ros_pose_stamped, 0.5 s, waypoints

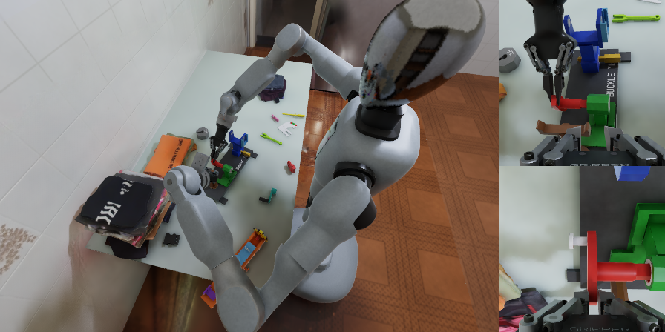R 552 -13 116, 8 64 -77, -99 12 -1, 10. L 465 110 249, 12 -65 -75, -99 0 -16, 24. Camera 134 540 1041, 21 -53 -82, -93 -38 0
right_pose: {position: {x: 0.5518, y: -0.0132, z: 0.1161}, orientation: {x: -0.624, y: 0.702, z: 0.224, w: 0.259}}
right_gripper: {position: 0.0096}
left_pose: {position: {x: 0.4653, y: 0.1102, z: 0.2493}, orientation: {x: 0.642, y: -0.679, z: 0.299, w: 0.192}}
left_gripper: {position: 0.0245}

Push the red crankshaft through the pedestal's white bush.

right_pose: {position: {x: 0.5377, y: -0.0109, z: 0.1158}, orientation: {x: -0.625, y: 0.702, z: 0.225, w: 0.257}}
right_gripper: {position: 0.0000}
left_pose: {position: {x: 0.4653, y: 0.1099, z: 0.2493}, orientation: {x: 0.643, y: -0.679, z: 0.300, w: 0.192}}
left_gripper: {position: 0.0240}
